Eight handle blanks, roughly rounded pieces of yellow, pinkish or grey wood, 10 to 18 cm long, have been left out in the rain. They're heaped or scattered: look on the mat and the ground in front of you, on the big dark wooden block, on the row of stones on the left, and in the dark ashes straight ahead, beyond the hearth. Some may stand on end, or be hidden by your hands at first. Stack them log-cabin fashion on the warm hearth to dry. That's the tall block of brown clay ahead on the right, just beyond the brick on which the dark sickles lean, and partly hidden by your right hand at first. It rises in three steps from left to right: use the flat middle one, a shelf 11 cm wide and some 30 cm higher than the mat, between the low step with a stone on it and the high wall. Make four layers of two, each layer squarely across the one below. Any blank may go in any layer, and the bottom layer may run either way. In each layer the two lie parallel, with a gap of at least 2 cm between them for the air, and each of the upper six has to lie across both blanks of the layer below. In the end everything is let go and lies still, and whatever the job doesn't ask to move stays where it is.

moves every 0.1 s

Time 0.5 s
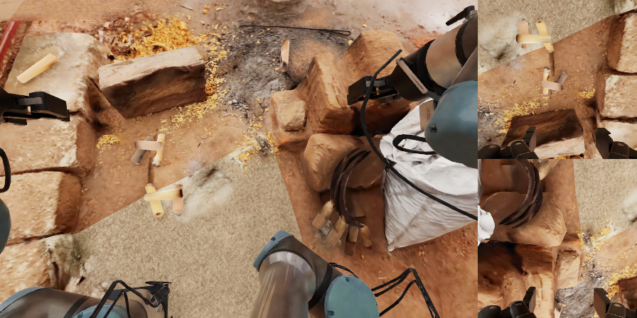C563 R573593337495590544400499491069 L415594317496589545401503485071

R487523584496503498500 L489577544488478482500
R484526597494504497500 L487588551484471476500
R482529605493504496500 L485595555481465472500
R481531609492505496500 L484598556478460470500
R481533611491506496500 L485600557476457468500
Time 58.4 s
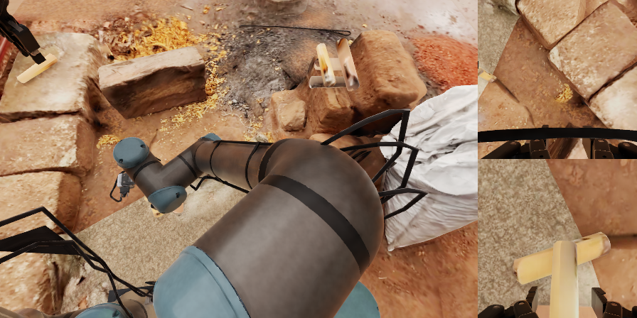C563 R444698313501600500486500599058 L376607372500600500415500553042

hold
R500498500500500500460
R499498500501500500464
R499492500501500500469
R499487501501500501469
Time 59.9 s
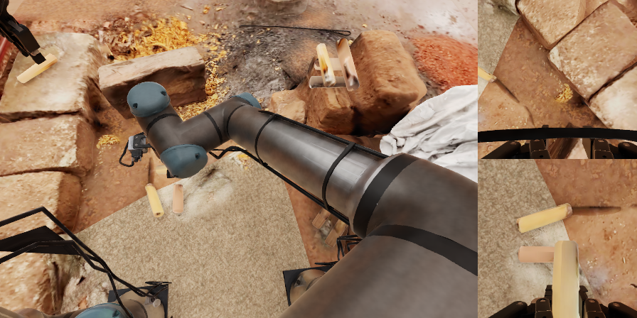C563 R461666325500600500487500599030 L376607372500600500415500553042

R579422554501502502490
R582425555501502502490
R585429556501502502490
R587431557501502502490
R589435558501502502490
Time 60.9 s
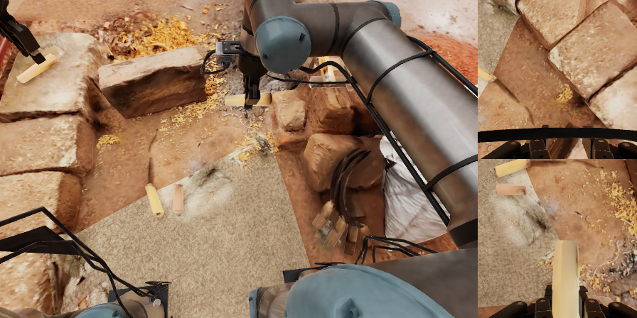C563 R516624361497600501492499600030 L376607372500600500415500553042

R597451560500503499490
R598453560500503498490
R599455560500502498490
R600457560499502498490
R601460561499502498490
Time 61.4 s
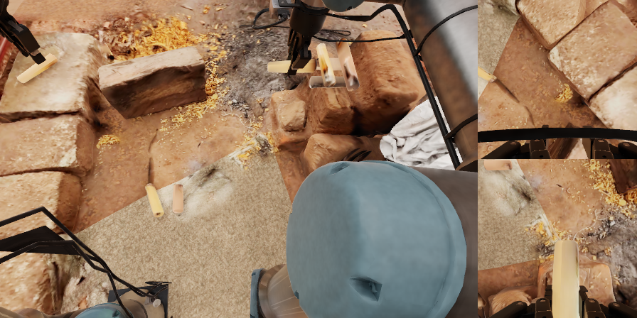C563 R542611378498600501494499600030 L376607372500600500415500553042

R602463561499502498490
R596470557
R589476552
R570486540500501498490
R553494530
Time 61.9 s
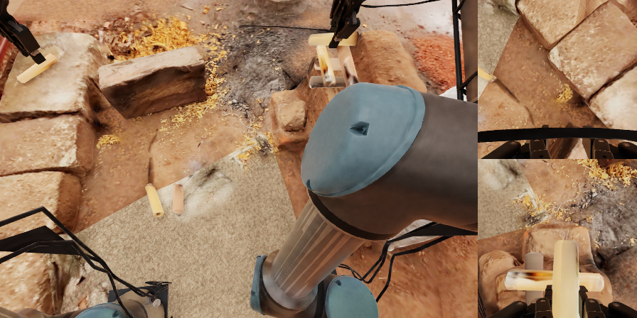C563 R572602397500600500496500600030 L376607372500600500415500553042

R534498519
R520500511
R511500506
R505499503
R503499502
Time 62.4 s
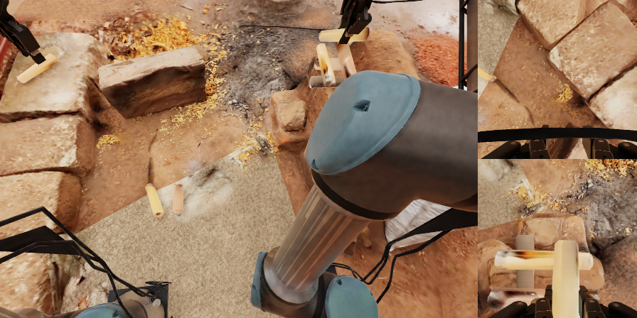C563 R578602400501600500496500600030 L376607372500600500415500553042

hold
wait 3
R501504500
R501509499
R502519499500499499490
R502527498500498498490
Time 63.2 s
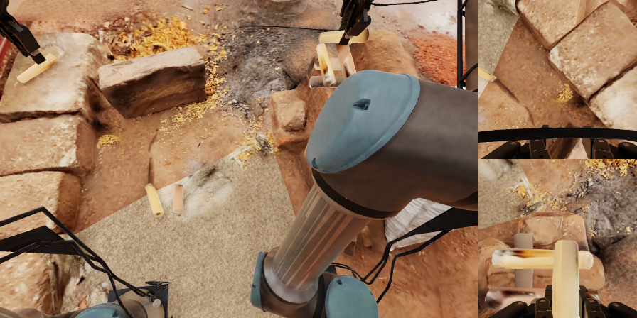C563 R579604401501600500496500600030 L376607372500600500415500553042

R502525498500498498490
R501522498
R500517499
R499513499
R499508499
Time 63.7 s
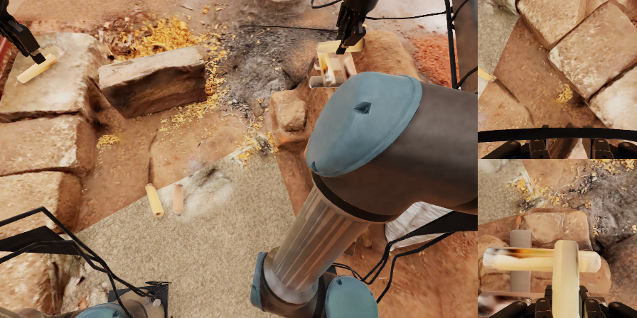C563 R580610400503600500495500600030 L376607372500600500415500553042

R499505499
R499502499
hold
hold
hold
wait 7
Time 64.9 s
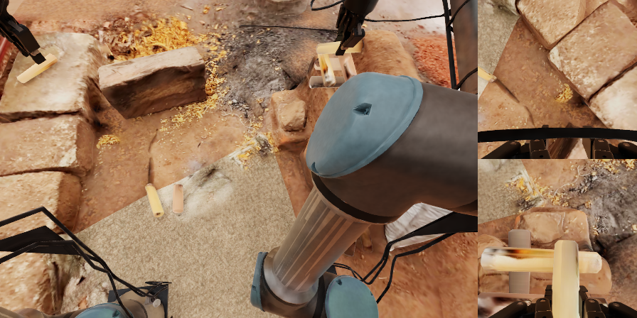C563 R580611400503600500495500600030 L376607372500600500415500553042

R498500499500500500514
R498500499500500500511
R498500499500500500511
R499499499500500500511
R498493499500500500510
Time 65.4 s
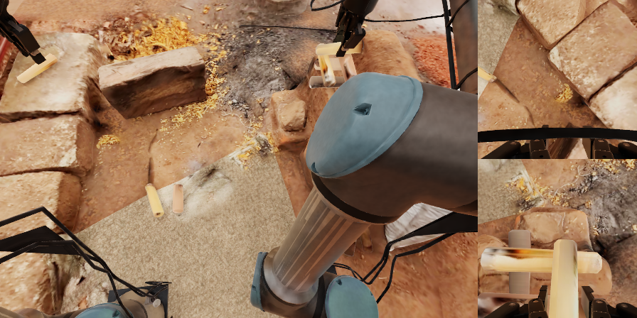C563 R580611400503600500495500600042 L376607372500600500415500553042

R499487499
R497475499
R495465499
R483464493500497500500
R471466488499495500500
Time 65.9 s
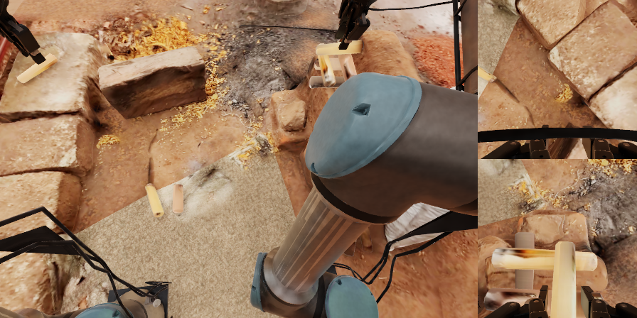C563 R578604400503600500494500600041 L376607372500600500415500553042

R450477477499490500526
R432486467499486501526
R418502458499481501526
R409516451499477502526
R405528447499472502512
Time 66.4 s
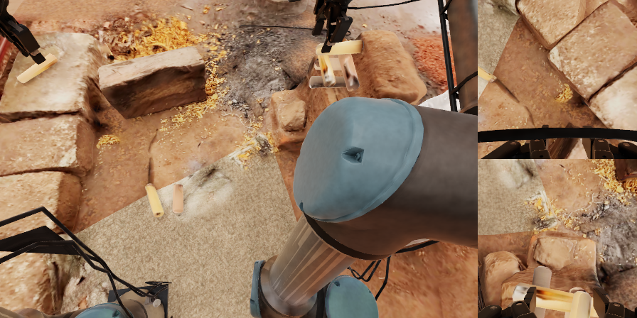C563 R558602390502600499478501598068 L376607372500600500415500553042

R404537445499469502500
R404544443499465503500
R405548443499463503500
R406551442499460503500
R408553442499459503500
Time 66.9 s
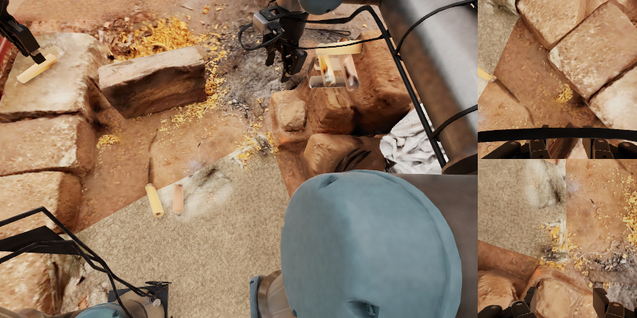C563 R529615373500600498445502584067 L376607372500600500415500553042

R409555442499457502500
R410556442499456502500
R410557442499455502500
R411557442500455502500
R411558442500455502500
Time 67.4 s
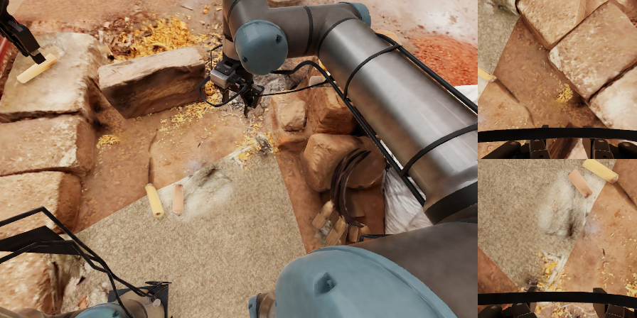C563 R502632356499600497414501550067 L376607372500600500415500553042

R411559442500455502500
R412560443500455501500
R412562443500456501500
R413562443500458501500
R413563442500459500500
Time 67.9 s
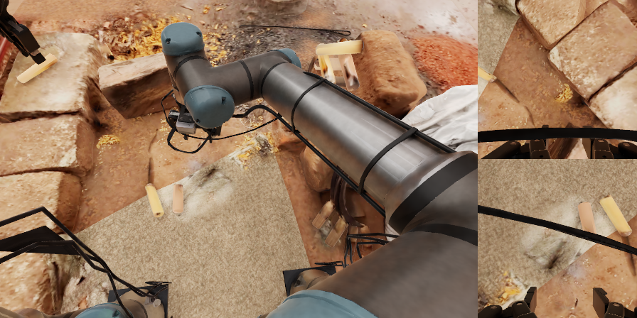C563 R478648341499600497401500511067 L376607372500600500415500553042

R414564442500462500500
R415564442499464500500
R416565443499467500500
R417566444499469499500
R424563448500475499500
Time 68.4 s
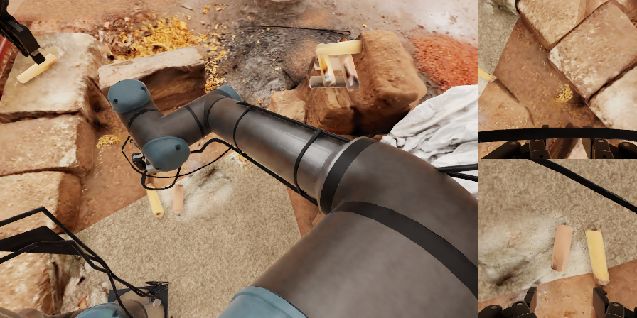C563 R450669323501600496405500470067 L376607372500600500415500553042

R431559454500479500500
R448549464500485500500
R462540474500489500500
R476527483500493500500
R486516490500496500500
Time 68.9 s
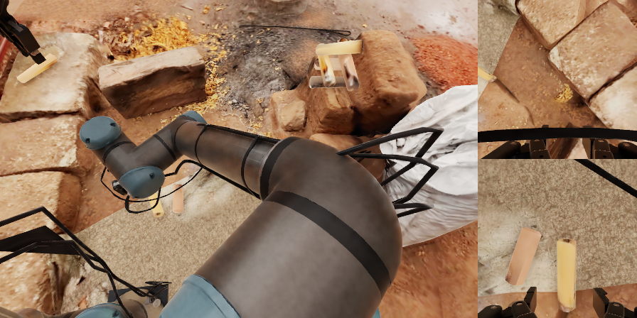C563 R435683313502600496410500455067 L376607372500600500415500553042

R492509495
R496504498
R498502499
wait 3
R499508500
R499516499
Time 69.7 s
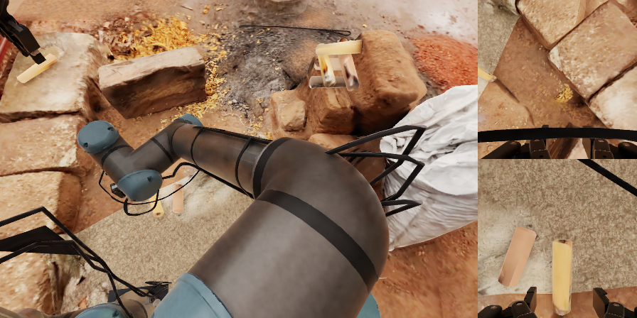C563 R434685312502600496411500454067 L376607372500600500415500553042

R500535498
R501553497501500501500
R501557497
R501556497
R501545498
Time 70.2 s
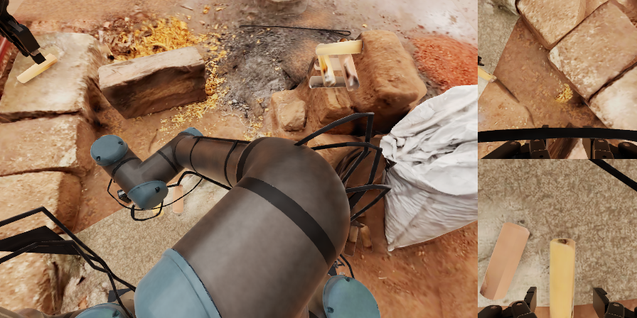C563 R433698311501600497411500454067 L376607372500600500415500553042

R501535498
R501523499
R501514499
R501508499
R501504499
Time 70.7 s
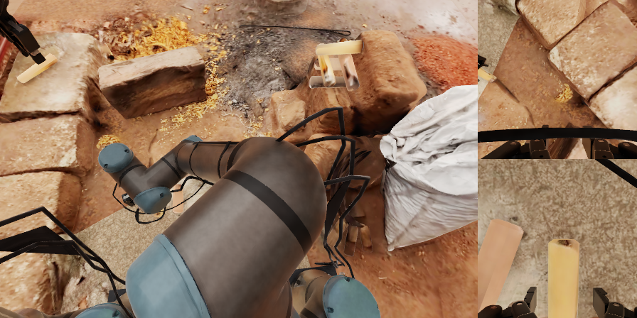C563 R434705311501600497411499454067 L376607372500600500415500553042

R501502499
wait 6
R499498501
R499498501
R499498501
hold
hold
hold
hold
hold
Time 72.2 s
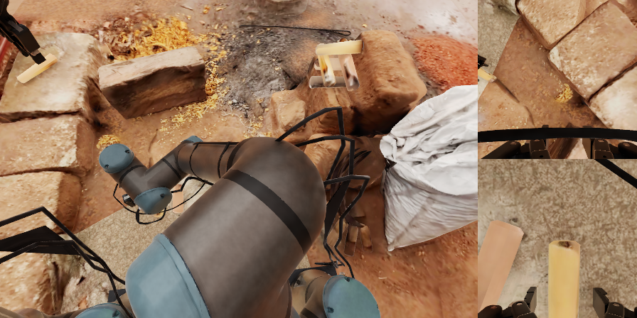C563 R434706311501600497411500454067 L376607372500600500415500553042

R500500501500500500460
R500500500500500500460
R500500500500500500460
hold
R500500500500500500460
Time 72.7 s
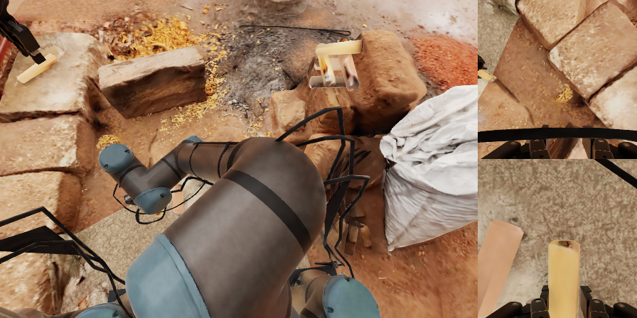C563 R434705311501600497411500454035 L376607372500600500415500553042

R500499500500500500461
R500493500500500500467
R500487500500500500467
R504473502500499499467
R508461504
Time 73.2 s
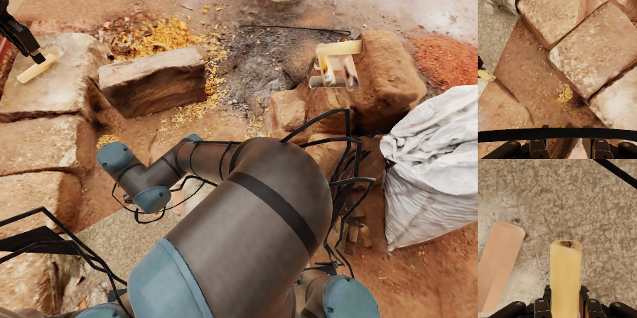C563 R434702311501600497411500454032 L376607372500600500415500553042

R520442508500496499490
R532427512499494499490
R546415517499491499490
R557409520498488499490
R567409524498485499490
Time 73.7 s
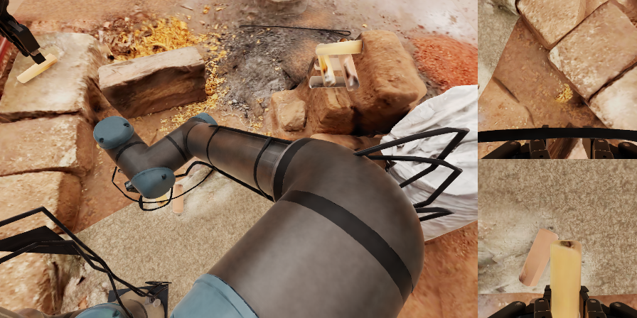C563 R444680315502600497415500448032 L376607372500600500415500553042

R574410528498483499490
R580415532498481499490
R585419534498479499490
R589423538497478499490
R591427540498477499490
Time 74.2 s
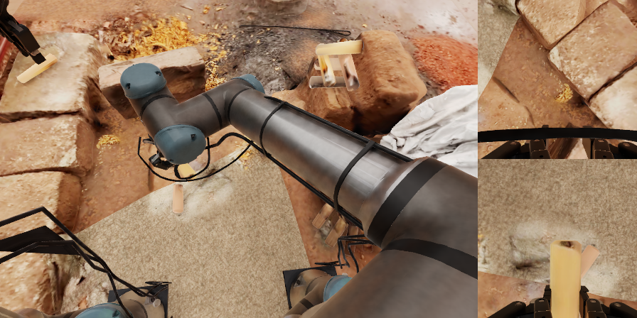C563 R465657324504600495425500433032 L376607372500600500415500553042

R594431543498476499490
R595434544498475499490
R597438546498474500490
R598440547498474500490
R599444548499474500490
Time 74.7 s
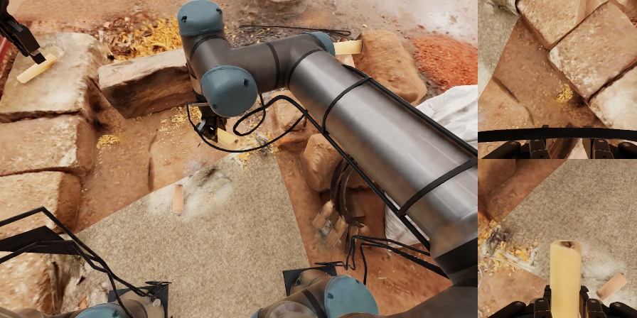C563 R496635340506600495447498415032 L376607372500600500415500553042

R600446549499474500490
R601449550500474500490
R602451551500474500490
R603453552500475500490
R604455553500476500490
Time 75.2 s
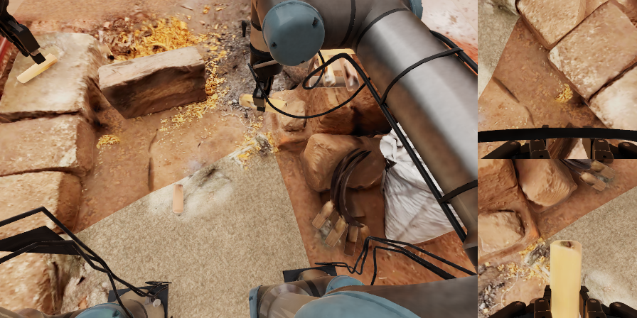C563 R526619355507600496472498404032 L376607372500600500415500553042

R604458554500478500490
R605461555501479500490
R605464555501481500490
R606466556501482500490
R599473552501485500490
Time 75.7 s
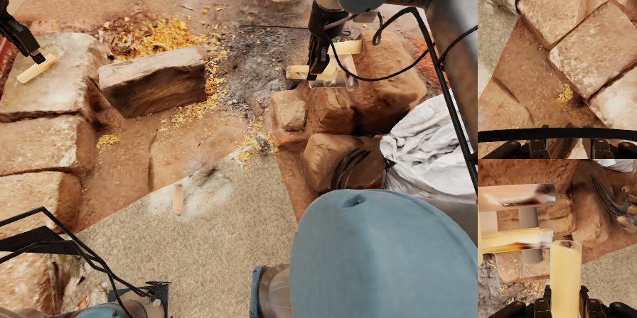C563 R554608370507600499492499400032 L376607372500600500415500553042

R592478549500487500490
R573488538500491500490
R555496529500494501490
R536501519500496501490
R521503511
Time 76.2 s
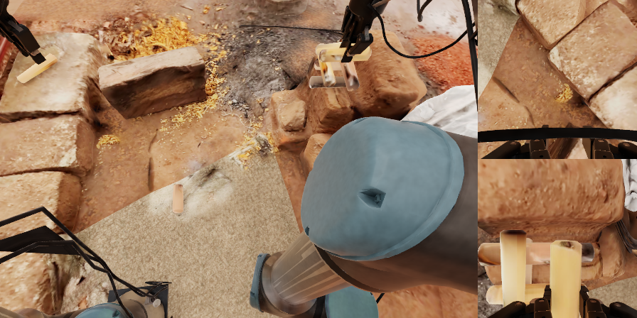C563 R576603383507600500503500400032 L376607372500600500415500553042

R511503506
R505502503
R503502502
R502502501
R501502501
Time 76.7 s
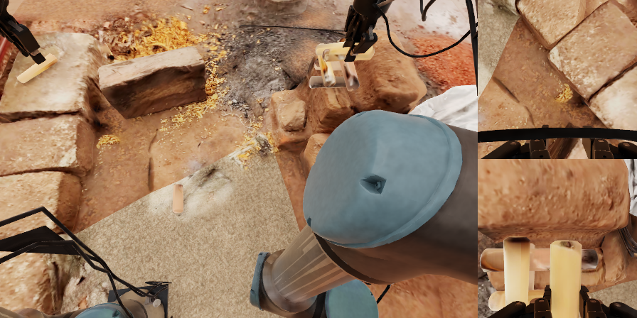C563 R579603384507600500504500400032 L376607372500600500415500553042

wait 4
R501507499
R502513498500501501490
R502520498
R502523498
R501521498
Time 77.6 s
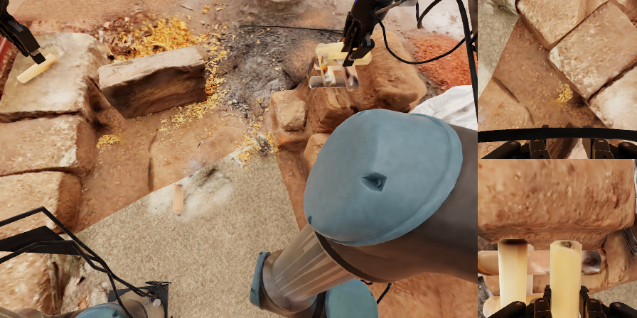C563 R580607384506600500504500400032 L376607372500600500415500553042

R500518498
R500512498
R500507498
R500503499
hold
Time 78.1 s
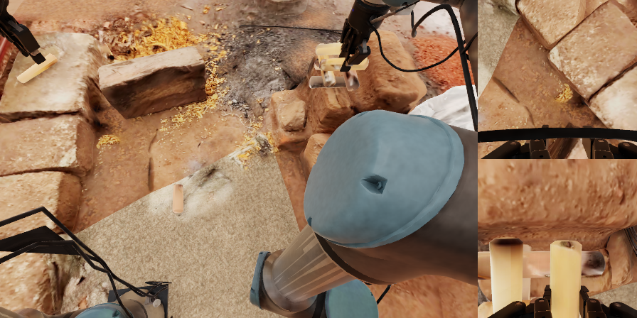C563 R580611384506600500503500400032 L376607372500600500415500553042

hold
hold
hold
R500500499500500501514 L496502503501500500525
R500499499500500501511 L491505507501500500525
R500499499500500501511 L477512517502500500525
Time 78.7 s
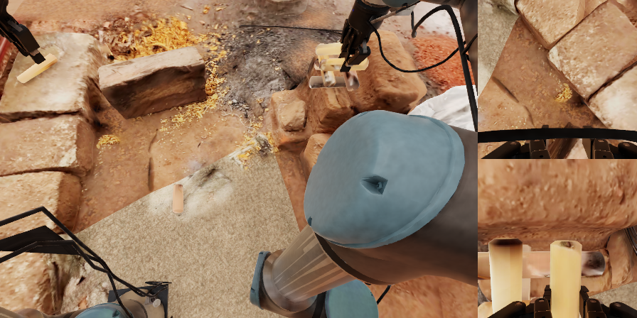C563 R580611384505600500503500400033 L375607373500600500415500553047

R500499499500500500511 L464519527503499500525
R499492500500500500510 L447527539506499500516
R499486500 L433533548509499501500
R497474499 L423539555512499501500
R495464498 L416543559514499502500
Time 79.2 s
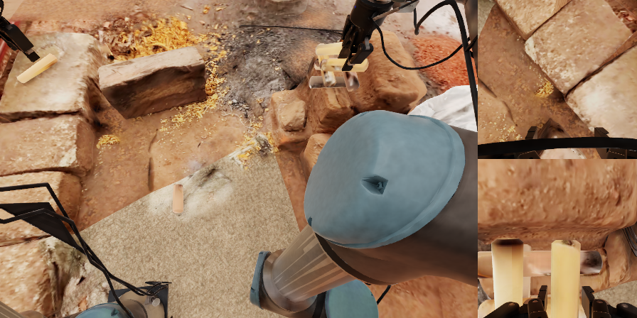C563 R580609384505600500503500400043 L359615385499600507415496552067

R482464492500502500500 L413546561516499502500
R470466486500504500500 L412548562518499503500
R448479475500509501527 L413551562518499503500
R431492465500513501527 L414553562518499503500
R416510457500518501527 L417557562517499503500
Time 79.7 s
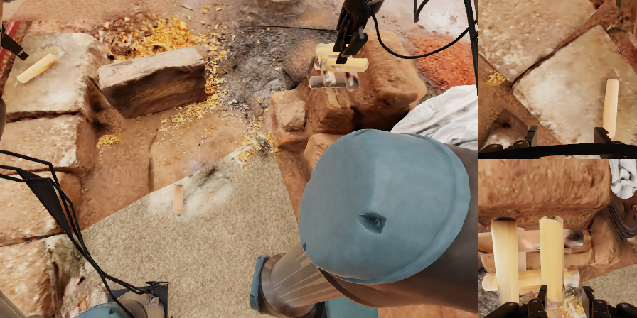C563 R569601378505600500496500400050 L333630403497597525414485549067

R408526451500522502527 L420560563517499503500
R405538449500527502513 L431560557514499503500
R404547448500530502500 L441558552512499502500
R405554447500533502500 L457549540508500502500
R406558447500535502500 L471541530506500501500
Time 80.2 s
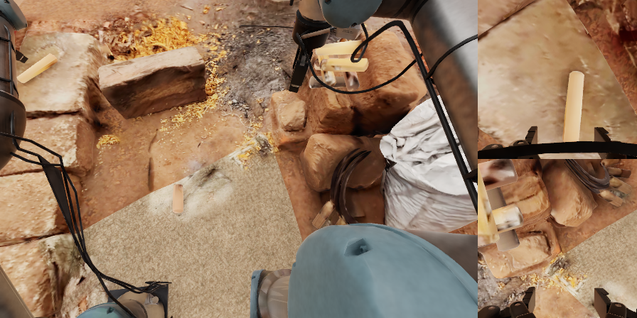C563 R543610365503600499472499404070 L315645419494593537414476546067

R407561447500537501500 L482528519503500501500
R408563447500538501500 L490518511
R409565447500539501500 L495510506
R410566447500540501500 L497505503
R411567447500540500500 L498503501
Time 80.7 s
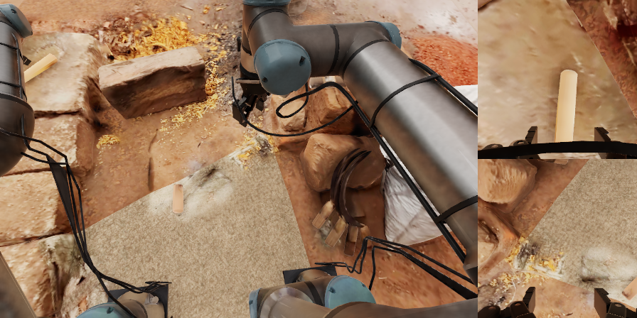C563 R513631348501600498434499425070 L310651424493592540414474545067

R412568447500539500500 L499502501
R413570448500538500500 L499502500
R413571448500537500500
R414573448500535499500
R415573448499533499500
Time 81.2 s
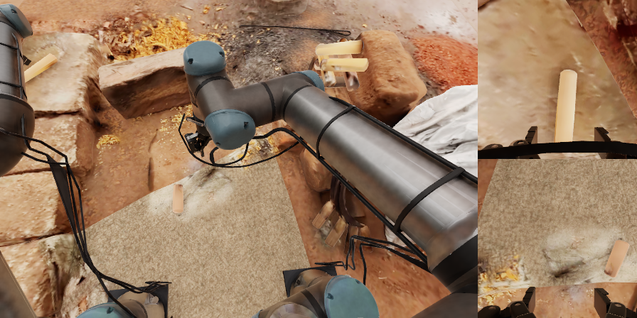C563 R486652332500600498410499457070 L310652424493592540414474545067

R416575448499530499500
R417576448500527499500
R424572453500522499500
R432568457500518499500
R448556467500512500500
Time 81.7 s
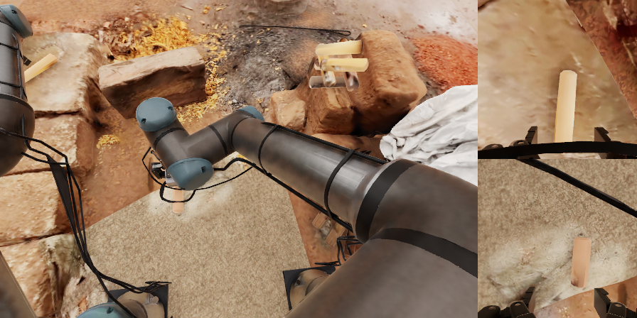C563 R463674318500600498402500482070 L310652424493592540414474545067

R462545475500507500500
R477531484500504500500
R487519491
R493511495
R496505498
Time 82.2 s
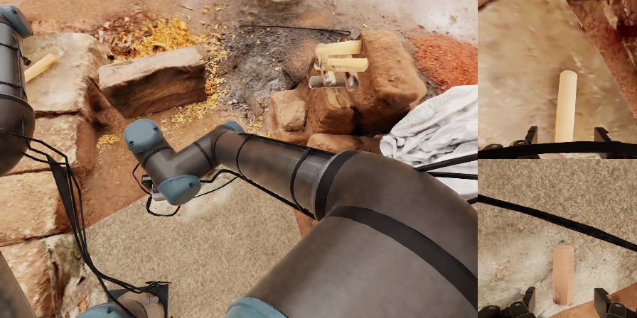C563 R456683313500600498401500487070 L310652424493592540414474545067

R498503499
R499501499
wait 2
R499508499
R499516499
R499536498498500500500
R500553497
